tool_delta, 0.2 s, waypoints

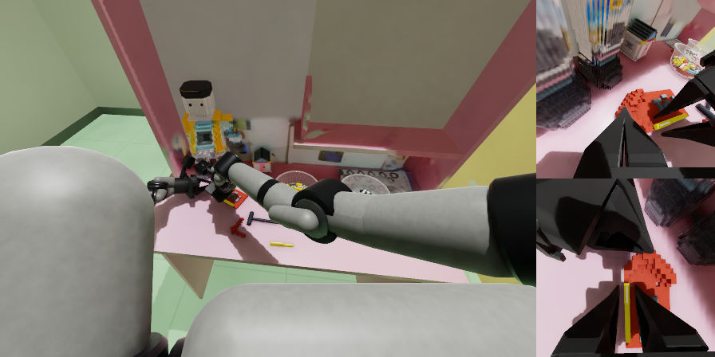R -184 572 479, -39 88 27, 54 -2 84, 22. L -222 572 534, 77 44 47, 61 -29 -74, 0. Base. Camera 594, 0 71 70, 100 1 0

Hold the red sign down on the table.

R517500475500502500501 L500505498500499499500 B500500500
